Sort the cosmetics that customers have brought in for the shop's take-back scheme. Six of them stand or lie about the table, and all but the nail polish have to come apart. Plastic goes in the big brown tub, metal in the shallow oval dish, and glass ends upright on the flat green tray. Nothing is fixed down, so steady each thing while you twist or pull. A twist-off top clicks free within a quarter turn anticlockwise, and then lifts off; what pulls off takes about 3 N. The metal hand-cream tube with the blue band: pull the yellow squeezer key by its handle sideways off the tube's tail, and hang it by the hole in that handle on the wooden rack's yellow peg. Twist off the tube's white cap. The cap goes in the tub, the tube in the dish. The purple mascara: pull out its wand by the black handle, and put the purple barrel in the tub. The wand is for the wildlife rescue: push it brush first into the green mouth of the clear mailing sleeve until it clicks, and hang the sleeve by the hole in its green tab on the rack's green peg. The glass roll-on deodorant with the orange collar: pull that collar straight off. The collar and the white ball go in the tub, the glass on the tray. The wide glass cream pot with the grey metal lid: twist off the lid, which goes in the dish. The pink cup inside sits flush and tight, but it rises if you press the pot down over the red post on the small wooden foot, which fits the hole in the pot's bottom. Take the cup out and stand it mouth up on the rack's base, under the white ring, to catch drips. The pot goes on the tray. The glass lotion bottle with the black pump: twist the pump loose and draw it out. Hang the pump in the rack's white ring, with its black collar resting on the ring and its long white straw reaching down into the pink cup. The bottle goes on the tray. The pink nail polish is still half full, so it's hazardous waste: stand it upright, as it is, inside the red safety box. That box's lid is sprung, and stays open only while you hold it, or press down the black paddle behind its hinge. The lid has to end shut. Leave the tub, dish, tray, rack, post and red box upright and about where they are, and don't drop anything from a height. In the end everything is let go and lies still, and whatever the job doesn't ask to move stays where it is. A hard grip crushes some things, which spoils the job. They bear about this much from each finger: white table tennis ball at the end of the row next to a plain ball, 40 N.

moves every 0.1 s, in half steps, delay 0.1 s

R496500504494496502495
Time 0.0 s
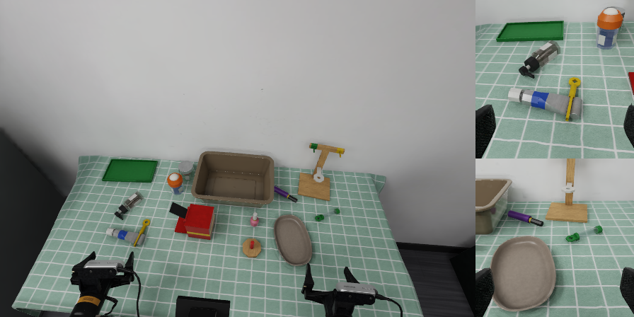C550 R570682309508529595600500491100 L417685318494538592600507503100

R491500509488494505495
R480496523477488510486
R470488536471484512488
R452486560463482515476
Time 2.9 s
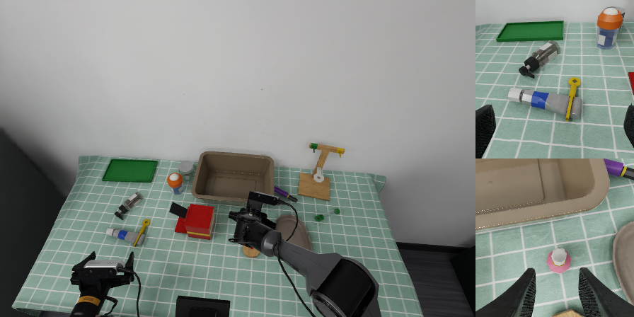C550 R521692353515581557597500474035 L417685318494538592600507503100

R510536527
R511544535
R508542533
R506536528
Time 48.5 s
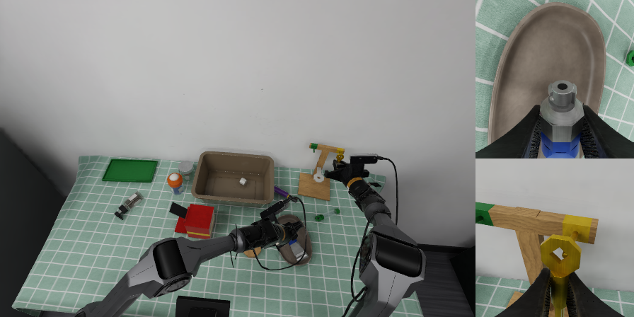C550 R596675399493537593600503506013 L551708343545583533579445528028

R504506506
R504506506
R504508504
R504508502
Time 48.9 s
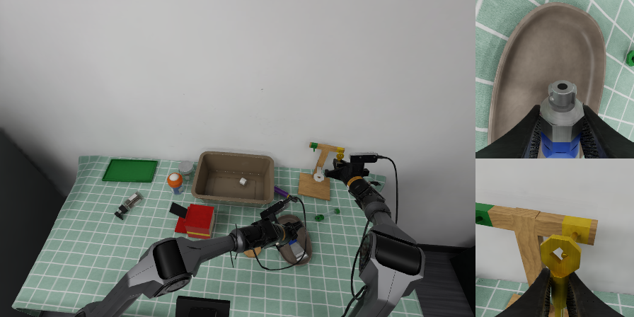C550 R597675400493537593600503506013 L551708343545583533579445528028

R504508500
R504508500
R504508500
R504508500
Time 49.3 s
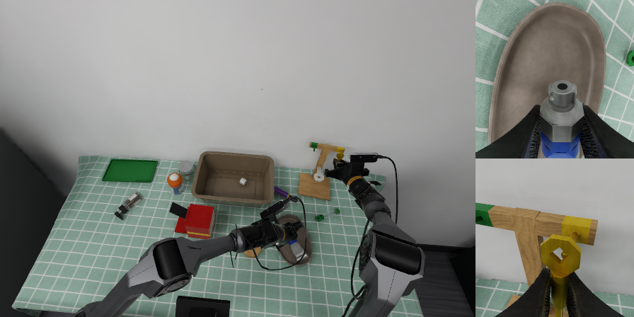C550 R597675400493537593600503506013 L551708343545583533579445528028

R504506498
R502506498
R500500500
hold
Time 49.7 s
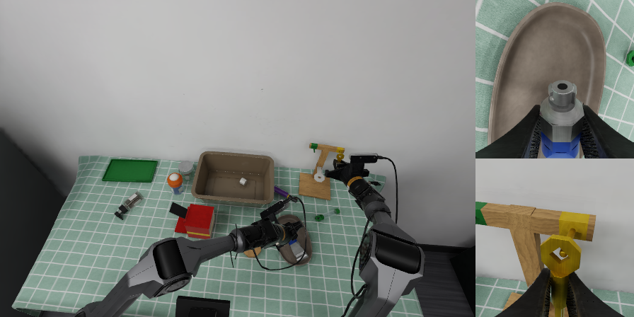C550 R597676400493538592600503506013 L551708343545583533579445528028

hold
R500500502
R500500506
R501500512
R503502516
R503504516
R503506512
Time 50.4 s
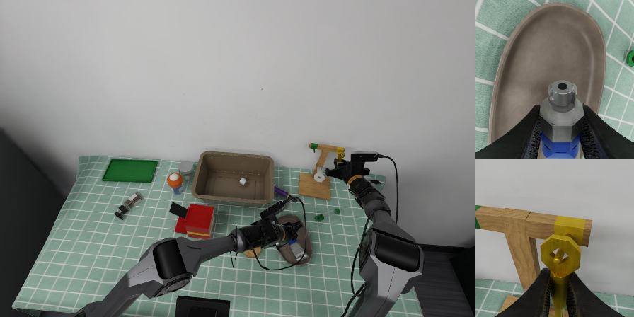C550 R598676402494538592600502506013 L551708343545583533579445528028

R501504508
R498502504
hold
hold
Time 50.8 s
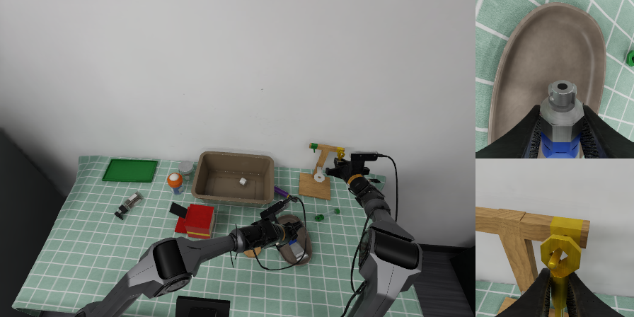C550 R599676403494538592600503505013 L551708343545583533579445528028

hold
R498500502500500500516 L500500500500500500514
R498500502500500500516 L500500500500500500514
R498500500500500500513 L500500502500500500512
R500502500 L510488505502498494500
L512484505501498492500
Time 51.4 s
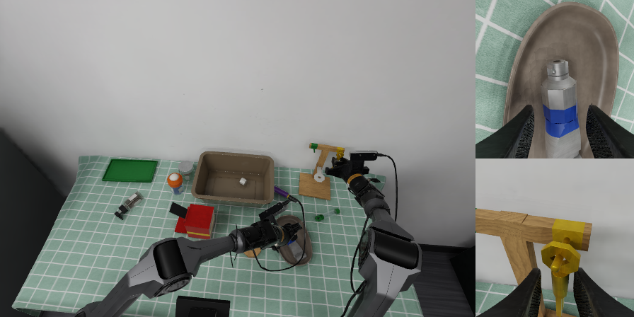C550 R598676403494538592600502506027 L549710342543584532581448528040

L512484505501498492500
L512486505501498492500
R501496482 L502472496502500494500
R502490466 L489460489
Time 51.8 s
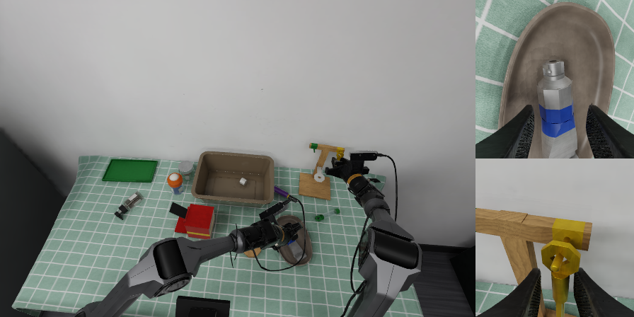C550 R598676403494538592600503506027 L550709343544584533580447528040

R500480438 L479440491502502500500
R500464418 L478424498504502500500
R474460416501498492509 L454424523513514509506
R444464420499498484509 L429432547521526515506
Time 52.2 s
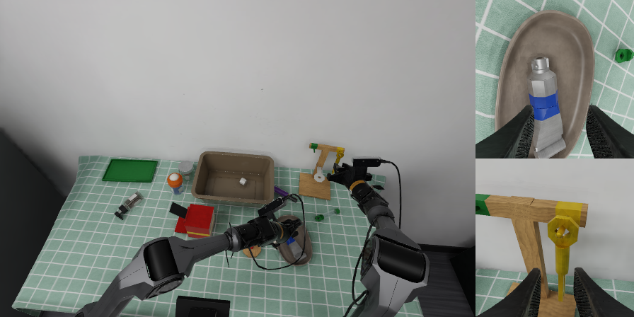C550 R598675395495540592600504504027 L548702342546582534579445527040

R402472425494496474516 L395442576530536524509
R374480425490498471512 L374450591534542528506
R362482424486492469517 L366452594538542527509
R360484420482488471511 L364452592540542525506
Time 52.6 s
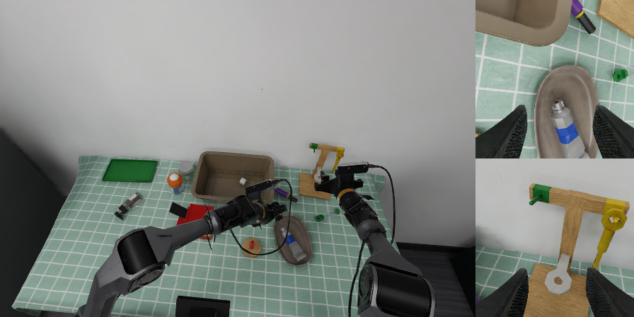C550 R584670383497542591600493506046 L535691353544581538587451505051

R364484417476478476517 L364464588542536525509
R380484424477480480512 L364474586544530525506
R413490438479478487506 L410486554531520516500
R409488434475466494505 L405496551533512516506
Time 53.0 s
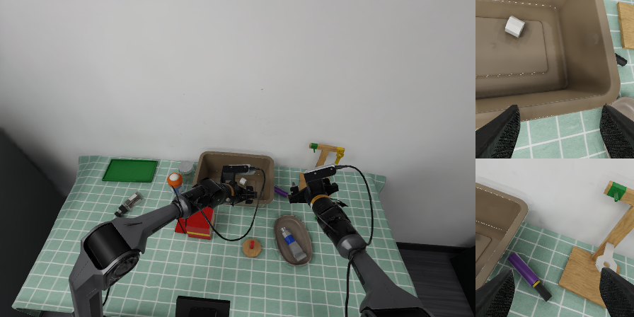C550 R559666370495554584596478519068 L509685371540578549592468475062

R388480424472452498505 L390500554539508517506
R357472410470434502500 L362500562548506521509
R349468402470424506500 L342498567552504522506
R367472409475424510500 L340492557551504518508
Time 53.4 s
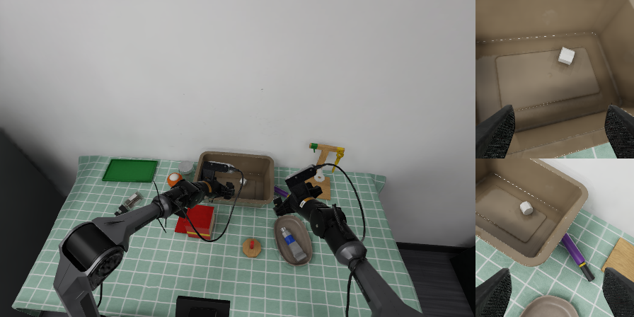C550 R541665358476567570587483546073 L490686380535570562593483467071

R384476416479428514500 L341490549549506515505
R413480436487444513500 L342488537546514505500
R434484452491458511500 L345488525542520493500
R464492476494476506500 L368496505533530486500
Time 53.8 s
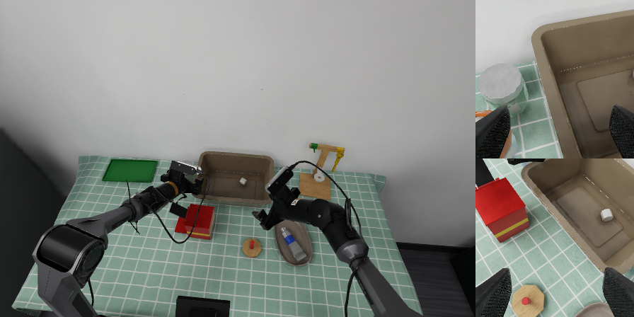C550 R524661345449572548565495576073 L461686389532554578593500462077

R483498489498488502500 L387502492527534480500
R494500498 L418536470521538482500
L436570452515538485500
L463600457506528496500
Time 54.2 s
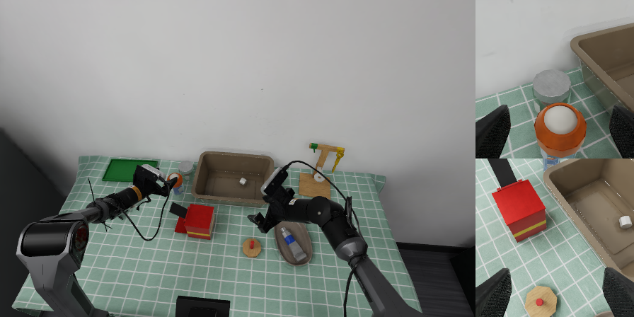C550 R521660343445572543560498580073 L441687389549537579585499448077

L484614467498518504500
L501598484493508511500
L506578494491502511500
L504544498492498507500
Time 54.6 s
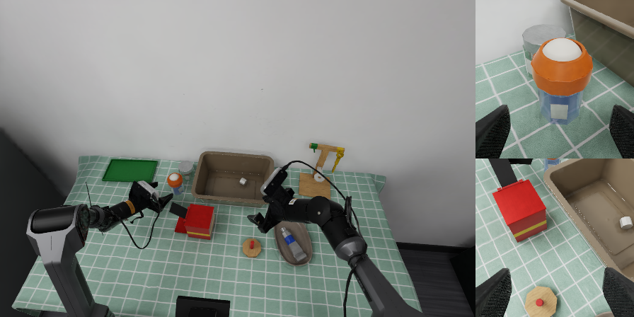C550 R521660343445571543559498580073 L438702385556538574579501439077

L502526500494498504500
L500512500
L500510500
L502508500
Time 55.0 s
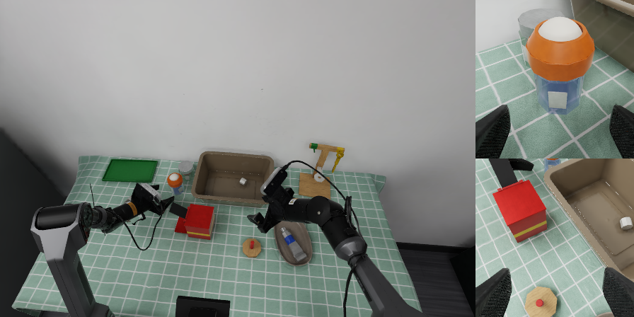C550 R521660343445571543559498581073 L438706385555541573579501439077

L502508500
L500506500
L500504500
hold
hold
